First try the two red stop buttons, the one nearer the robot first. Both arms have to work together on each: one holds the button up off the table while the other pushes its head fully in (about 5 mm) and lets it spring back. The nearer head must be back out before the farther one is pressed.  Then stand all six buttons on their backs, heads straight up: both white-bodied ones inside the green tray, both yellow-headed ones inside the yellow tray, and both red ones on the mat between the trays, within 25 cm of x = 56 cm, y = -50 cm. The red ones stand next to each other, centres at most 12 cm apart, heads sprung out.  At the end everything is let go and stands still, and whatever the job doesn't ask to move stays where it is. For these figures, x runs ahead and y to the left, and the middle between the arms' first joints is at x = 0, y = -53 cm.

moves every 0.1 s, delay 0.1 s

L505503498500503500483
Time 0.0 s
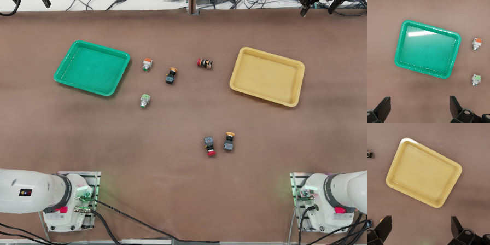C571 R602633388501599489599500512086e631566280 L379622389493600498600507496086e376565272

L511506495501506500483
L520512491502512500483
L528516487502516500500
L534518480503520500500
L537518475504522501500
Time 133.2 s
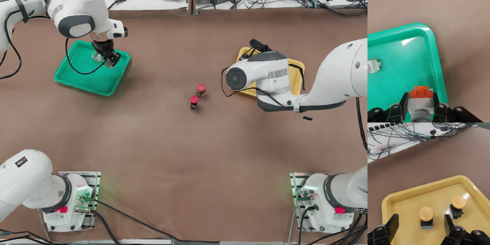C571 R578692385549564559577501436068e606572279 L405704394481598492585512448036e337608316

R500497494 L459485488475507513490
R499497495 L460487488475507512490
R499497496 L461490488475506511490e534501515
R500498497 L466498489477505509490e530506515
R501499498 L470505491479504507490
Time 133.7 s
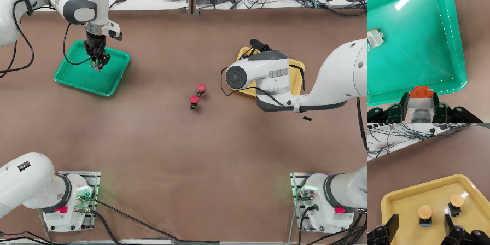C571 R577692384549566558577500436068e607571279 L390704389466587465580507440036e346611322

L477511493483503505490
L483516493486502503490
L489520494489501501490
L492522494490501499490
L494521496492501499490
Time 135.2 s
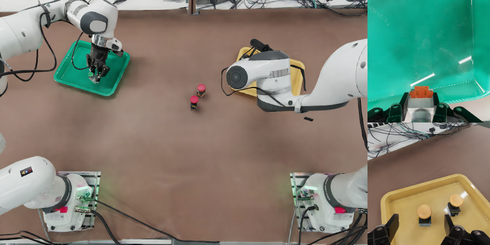C571 R578692383549566558577500436068e607571279 L383723384460577450578500438036e353623329

L496511506e506505503
L496510505
L497509505
L497507504
L496506504
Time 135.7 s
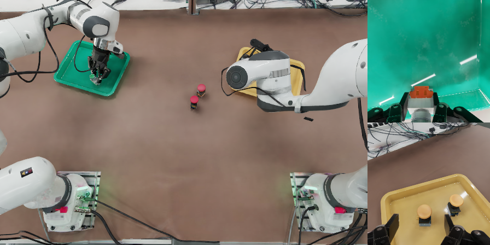C571 R578692383549566558577500436068e607571279 L383726385459577451578501437036e354624329

L496507504
L496506504
L496507504
L496507504
L496507504
L496507504
L496507504
L496507504
L496507504
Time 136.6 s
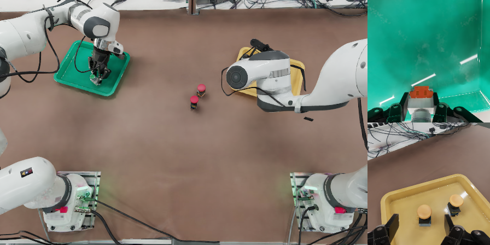C571 R578692383549566558577500436068e607571279 L383727385459577451578501437036e354624329

L496507504
L496507504
L498504502499501499532
L499501501499501499532
L499501501499501499532
L499501501499501499525
L500495502499501499512
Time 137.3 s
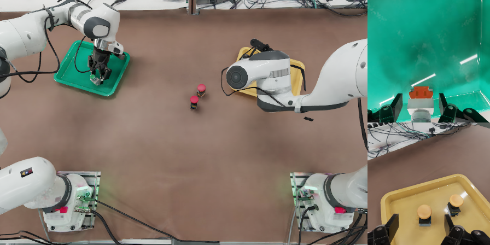C571 R578692383549566558577500436068e607571279 L383727385459577450578501437068e355624329

L501489504
L503478506
L505469507
L507458508
L507452508
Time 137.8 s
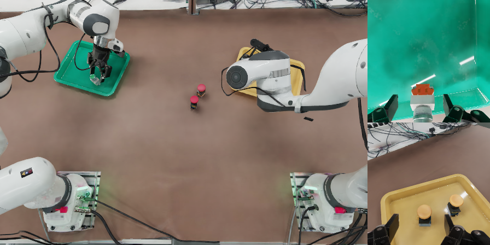C571 R578692383549566558577500436068e607571279 L384723387460577451578500437068e356623329

L507448508
L507445507
L507445506
L507445506
L506450506e520479496
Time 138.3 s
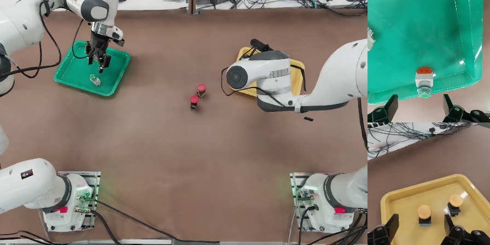C571 R578692383549566558577500436068e607571279 L387707392459577451577501437068e361620329

L504454506e520482496
L502461505
L499466503
L498476500
L497483498
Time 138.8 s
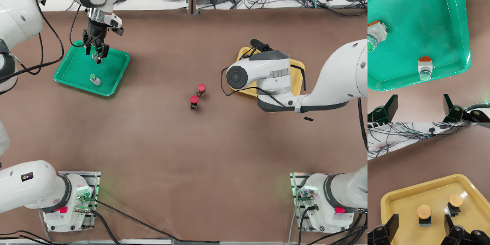C571 R578692383549566558577500436068e607571279 L390696395459577452577501436068e366617329

L497488496
L497490495
L497490495
L497489495
L498489495
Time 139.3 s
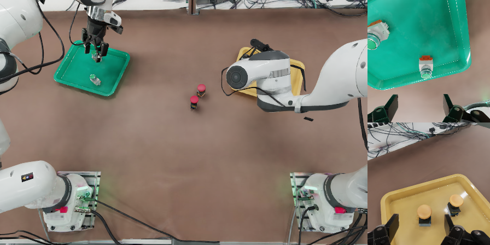C571 R578692383549566558577500436068e607571279 L389696395460577451577500437068e366616329

L497490496
L498491497
L498491497
L498491497
L498491497
L497491497
L497492498
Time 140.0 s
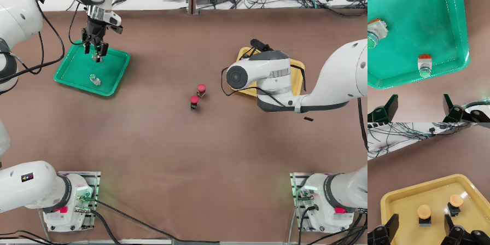C571 R578692383549566558577500436068e607571279 L389695394460577450577500437068e367616329

L498495498
L499497498
L499499498
L499500498
L499499498
L499499498
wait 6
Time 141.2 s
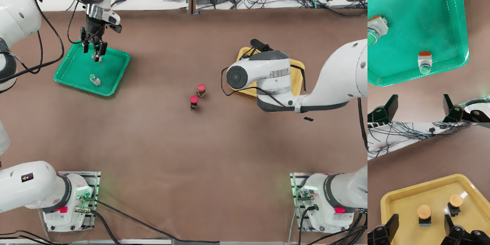C571 R578692383549566558577500436068e607571279 L389693394459577450577499437068e367615328

hold
hold
hold
hold
hold
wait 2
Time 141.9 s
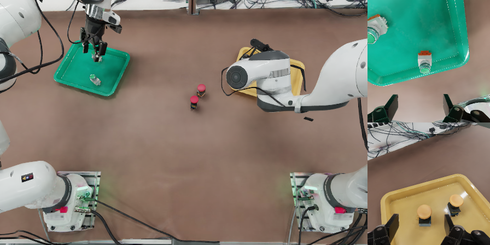C571 R578692383549566558577500436068e607571279 L389693394459576450577500436068e367615328

done
